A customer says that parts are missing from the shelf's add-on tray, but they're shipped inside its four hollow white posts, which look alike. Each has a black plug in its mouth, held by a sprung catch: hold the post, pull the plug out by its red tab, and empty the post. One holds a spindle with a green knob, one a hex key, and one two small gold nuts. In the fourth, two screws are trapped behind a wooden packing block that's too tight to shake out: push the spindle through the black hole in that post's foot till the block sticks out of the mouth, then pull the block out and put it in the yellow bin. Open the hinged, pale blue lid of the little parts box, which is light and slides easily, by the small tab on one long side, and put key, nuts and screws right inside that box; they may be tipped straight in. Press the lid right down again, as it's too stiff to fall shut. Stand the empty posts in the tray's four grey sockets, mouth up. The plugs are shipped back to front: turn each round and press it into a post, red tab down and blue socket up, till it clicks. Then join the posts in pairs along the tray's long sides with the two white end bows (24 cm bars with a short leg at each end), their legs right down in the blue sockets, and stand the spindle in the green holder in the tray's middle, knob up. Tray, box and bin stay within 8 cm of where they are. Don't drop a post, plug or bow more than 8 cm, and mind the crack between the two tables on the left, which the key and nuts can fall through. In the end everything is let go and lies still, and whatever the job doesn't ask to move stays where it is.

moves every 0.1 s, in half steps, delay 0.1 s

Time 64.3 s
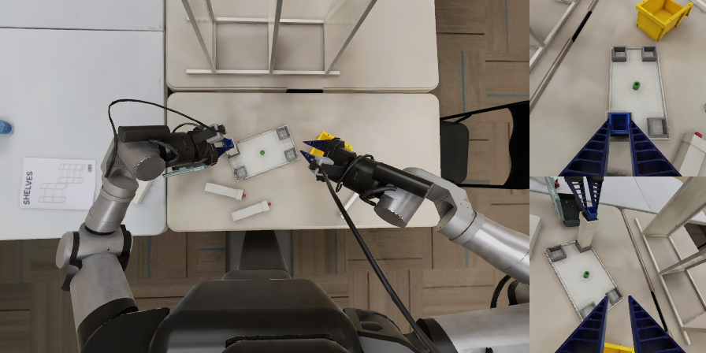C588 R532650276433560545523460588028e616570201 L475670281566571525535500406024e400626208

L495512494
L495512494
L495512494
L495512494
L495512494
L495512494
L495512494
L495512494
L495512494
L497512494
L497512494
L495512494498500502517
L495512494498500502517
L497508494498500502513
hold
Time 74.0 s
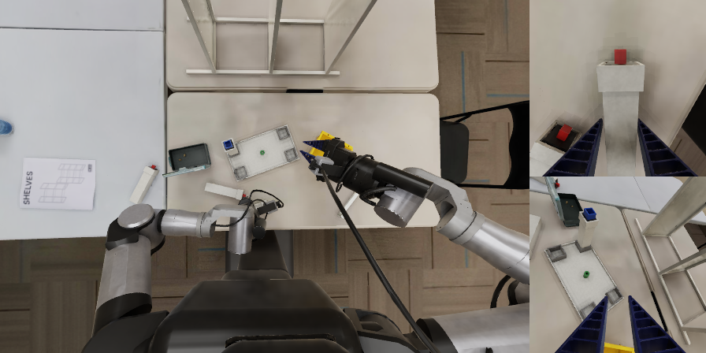C588 R532650276433560545523460588028e616570201 L494711219512599505533500405034e423635216

L500502496500500500467
L500502496498500500467
L498502496498500500467
hold
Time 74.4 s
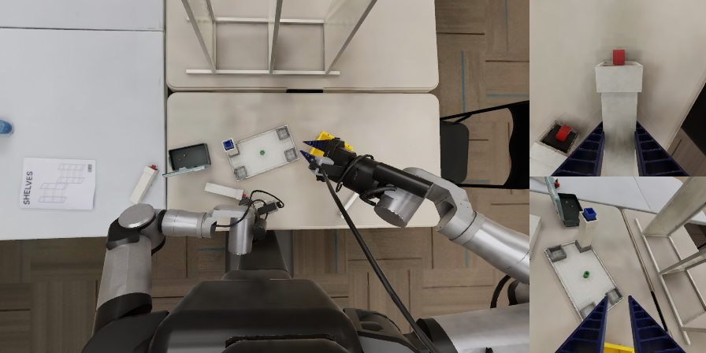C588 R532650276433560545523460588028e616570202 L494711218512599504533500406034e424635216

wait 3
R488492499489506507500 L498474498
R478484500477514512500 L498444500
R458470502466524520500 L513420527509512493490
R446462504456530525500 L519412546517522490490
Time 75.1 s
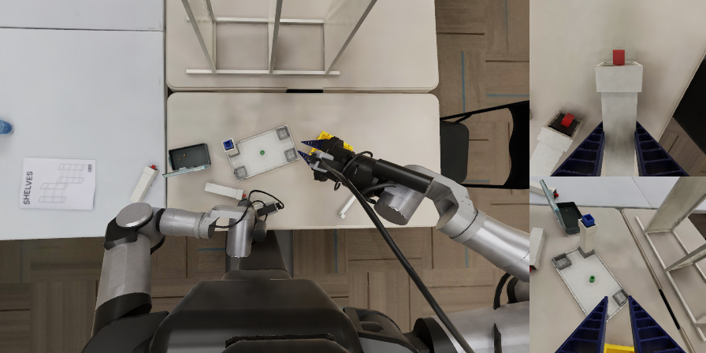C588 R528647276433561542538479590028e615569204 L493702219513599505530501404034e422631220

R440460502453530527500 L523402568525532485490e483434552
R440458504451534529500 L529394583530542481490e469418551
R444460504455532527500 L526390592534544480490
R448462503458528524500e485508526 L525392590534542480490
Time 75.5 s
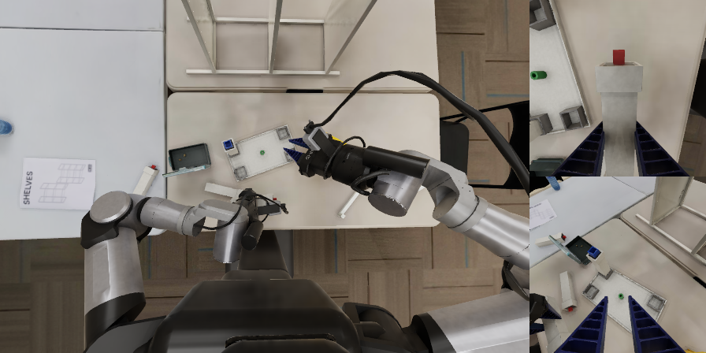C588 R516639275430561537560522577028e611568210 L498681235528594518503518402034e417618227

R464472502470520517500e492510519 L518398595538538480490
R476484500481512512500 L510404599542536482490
R488494499490506505500 L499414605547534483490
R494496501 L493418611550530483490
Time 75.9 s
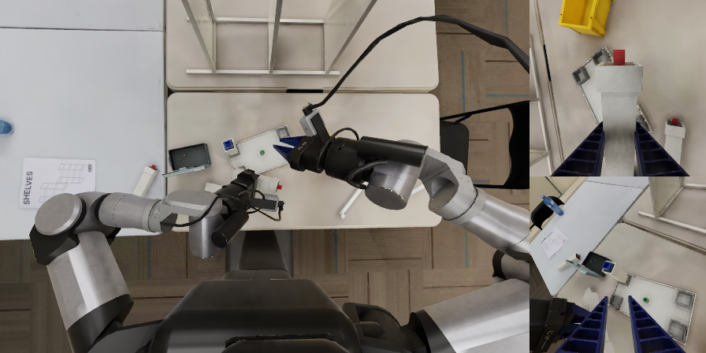C588 R511635276428560535565540565028e609569213 L500662256547581535480548415034e404606226

L481430612554526482490
L476438617556524482490
L469448614555520484490
L469448614555518484490e470510459
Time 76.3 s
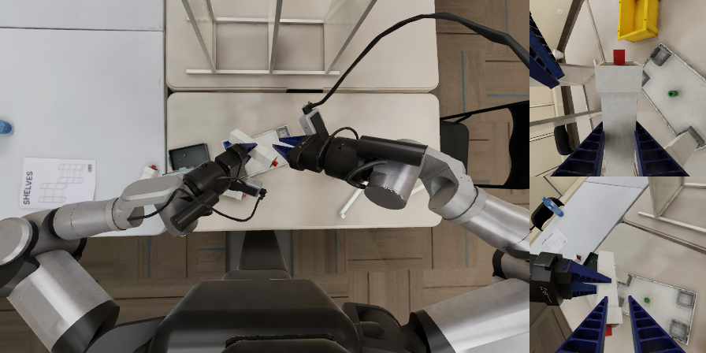C588 R511635276428560535565539565028e609568213 L497649277563558551474578443034e393601218

L474464583539512490490
L478476559525506493490
L493484527514504495490
L495494511
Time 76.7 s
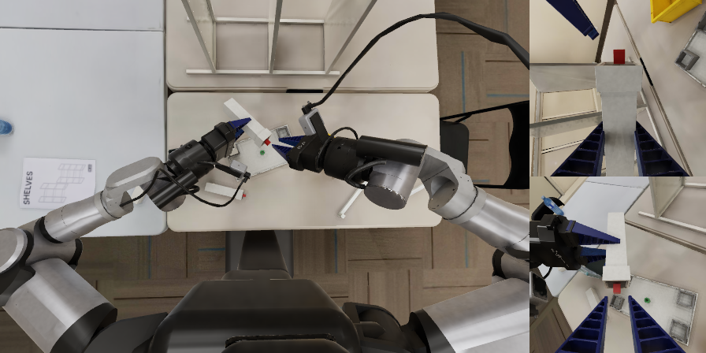C588 R511635276428560535565539565028e609568213 L493643292572539557476591468034e390602213

L502496502
L502494502
L502494502
L502496502
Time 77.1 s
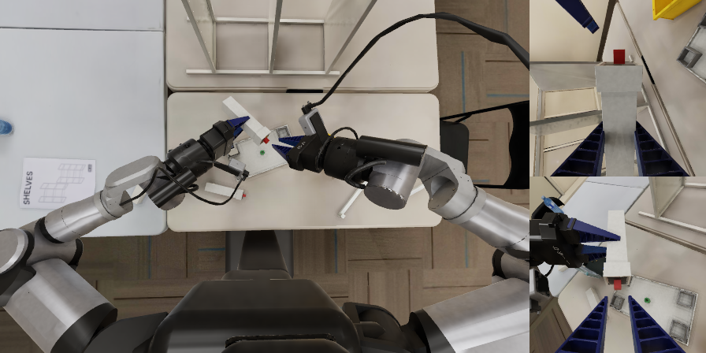C588 R511635276428560535565539565028e609568214 L493642292572538558476592468034e390603213

hold
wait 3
R490510503
R479520506502502500500
R477520508
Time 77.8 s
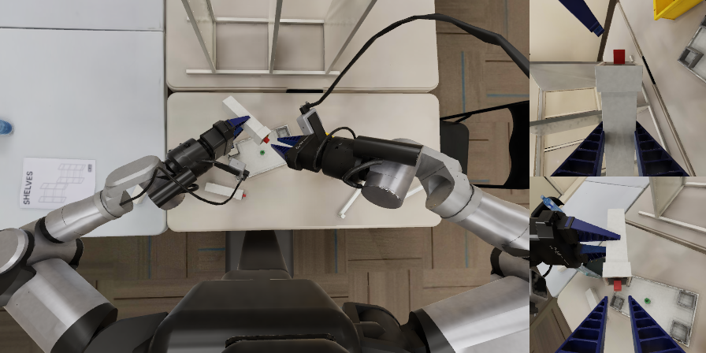C588 R509637277429561535565539565028e608569215 L493642293572538558477592468034e390603213

R479518506
R481514510
R483512510
R490506505500500500472
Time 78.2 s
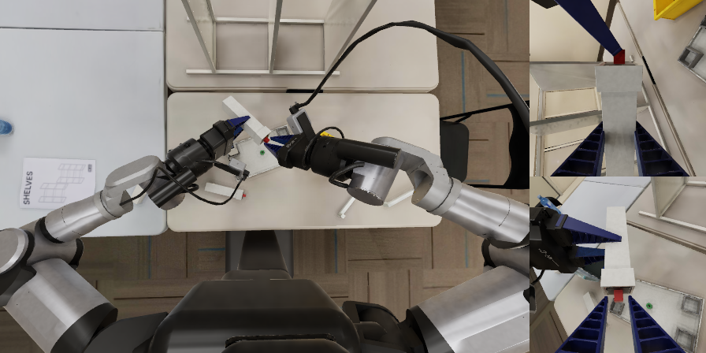C588 R505641278429560536565539565028e605570219 L493642293572538558477592468034e390603213

R498502502500500500472
R500498502502500500487
R500498500500500500490
R500500500500500500490
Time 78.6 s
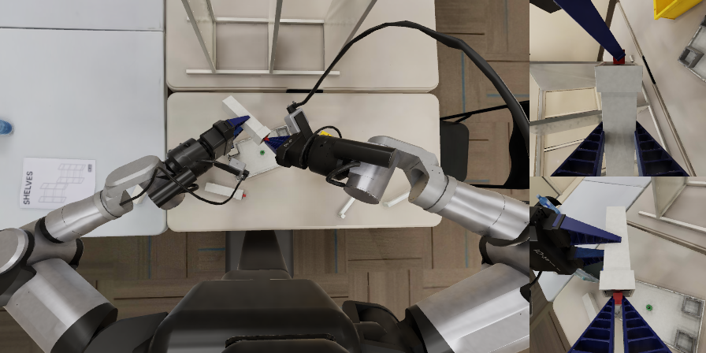C588 R504641278429561535565538565011e604570220 L493642293572538558477592468034e390603213

R500500500500500500490
R500500500
hold
hold
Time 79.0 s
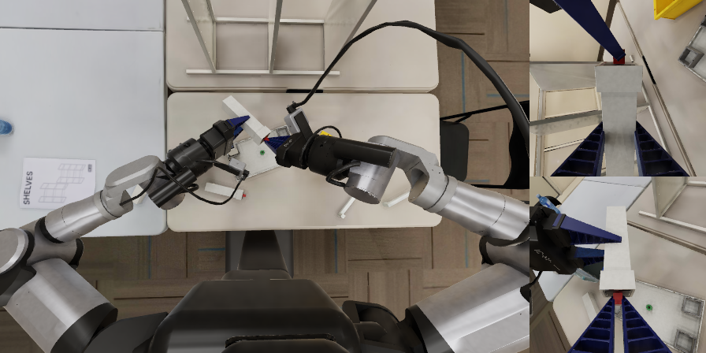C588 R504641279429561535565538565011e604570220 L493642293572538558477592468034e390603213

hold
R507498493
R515498486
R524500475
R531502469 L494502503
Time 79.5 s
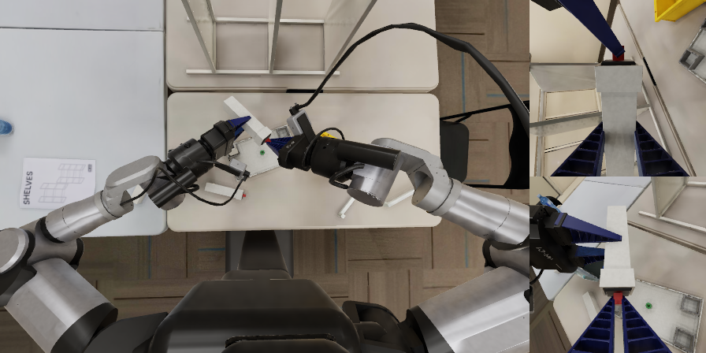C588 R507640276429561536565538565011e607569217 L493642292572538558477592469034e390603213

R535500466 L496502502
R535498464
R518496476 L494498501489494493490
R503496488 L488494501480486486490
